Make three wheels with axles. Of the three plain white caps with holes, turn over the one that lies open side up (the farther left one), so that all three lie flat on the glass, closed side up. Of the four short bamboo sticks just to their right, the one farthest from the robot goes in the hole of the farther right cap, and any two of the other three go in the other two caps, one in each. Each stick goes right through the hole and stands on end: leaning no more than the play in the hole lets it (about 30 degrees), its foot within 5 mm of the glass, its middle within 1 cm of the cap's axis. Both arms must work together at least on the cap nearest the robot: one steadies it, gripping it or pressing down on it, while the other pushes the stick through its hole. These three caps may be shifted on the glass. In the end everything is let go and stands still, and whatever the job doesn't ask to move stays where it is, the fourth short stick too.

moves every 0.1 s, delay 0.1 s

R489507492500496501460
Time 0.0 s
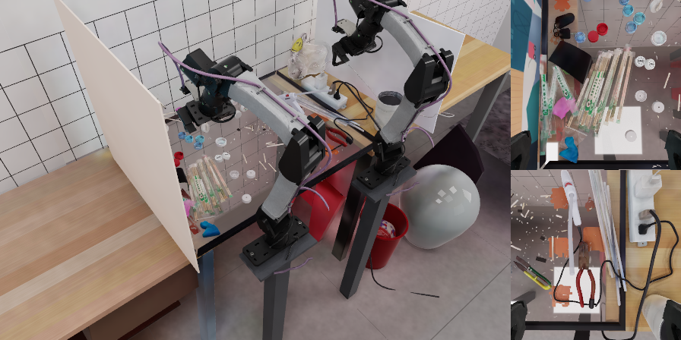C547 R571694554475590536580498560090 L461690473469587539580501560090

R478514484500492501460
R470519478501489502476
R467517477502489503500
R467515480503490504500
R467514482503490505500
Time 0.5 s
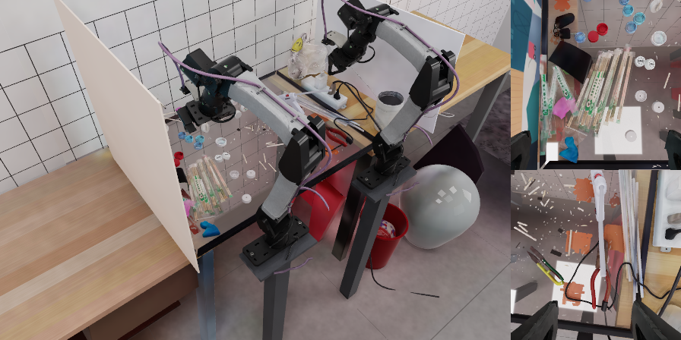C547 R562701547470590531570499571048 L461690473469587539580501560090

R467516482502491505500
R466516482502491505500
R466515481502490505500
R465515481502490505500
R465515481503490505500
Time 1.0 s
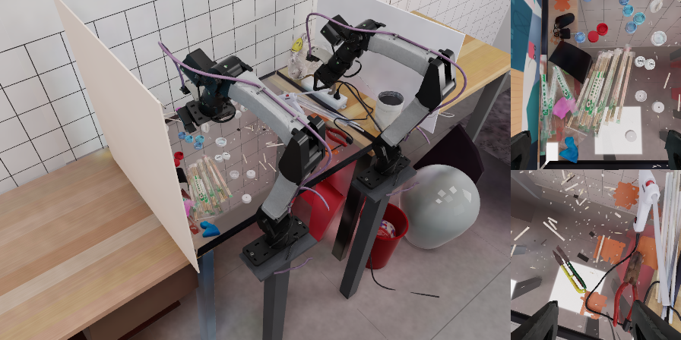C547 R550708539463589526559501581048 L461690473469587539580501560090

R466515481503491505500
R465516481502490505500
R464517482502490505500
R464518482501490505500
R463519481501490504500
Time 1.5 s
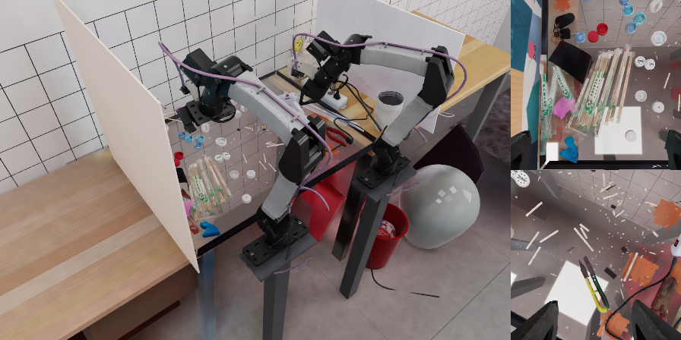C547 R536716529455587520543501590048 L461690473469587539580501560090

R462519480501490505500
R463518480501490505500
R463519480501490505500
R462518480501489505500
R462518479501489505500
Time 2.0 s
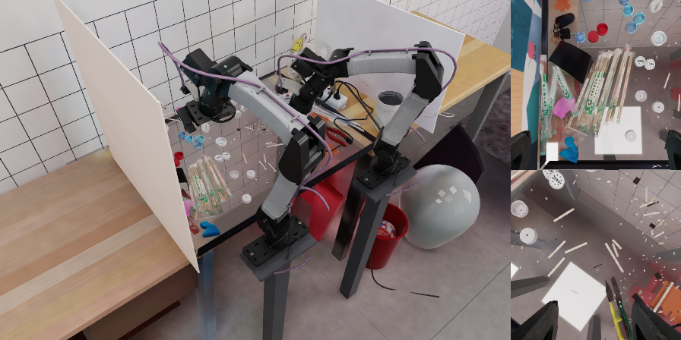C547 R523725520450586514529501596048 L461690473469587539580501560090

R463519478501488505500
R463519477501487505500
R463519476501487505500
R462519475501486505500
R462519473500485505500
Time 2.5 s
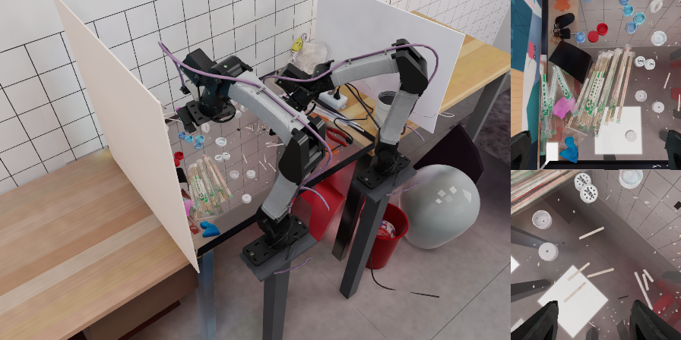C547 R510733513447584508515500599048 L461690473469587539580501560090

R462517473500485505500
R460515473500485506500
R457511473500484507500
R456508473500484508500
R460510476500486508500
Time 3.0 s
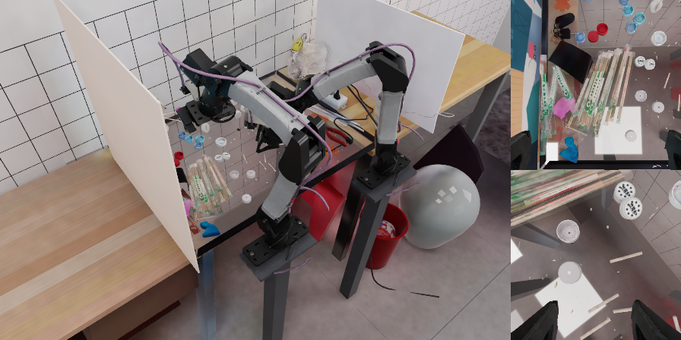C547 R498744504446584499499500600048 L461690473469587539580501560090

R467511479500489507500
R472511482499491505500
R476507485499493505500
R480504488499494505500
R484504490499495504500
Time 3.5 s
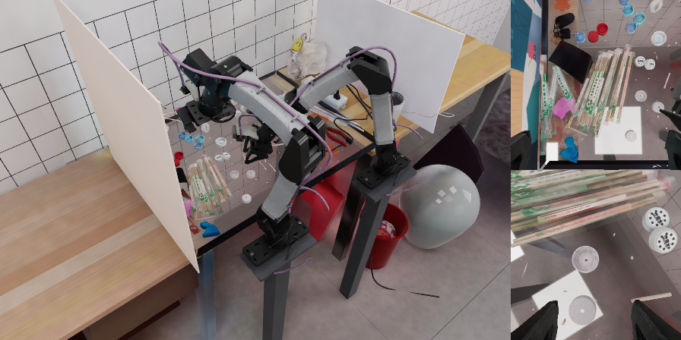C547 R489750499444582495490500600048 L461690473469587539580501560090

R487505492499496503500
R488506492499496503500
R489506492499496503500
R489506492499496503500
R490507491499496502500
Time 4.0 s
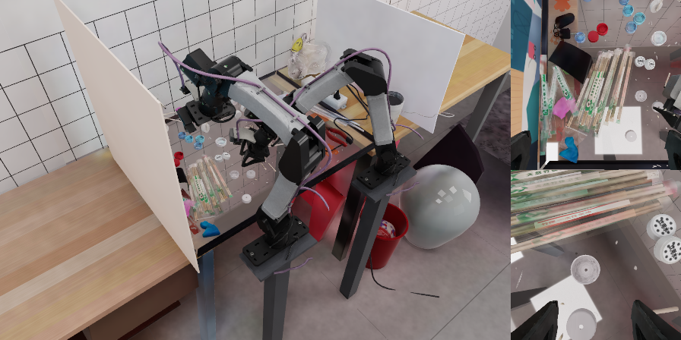C547 R487753499442582494489499599048 L461690473469587539580501560090

R492506491499497502500
R493503491499497502500
R494500492499497502500
R495500494499497501500
R496501494499497501500
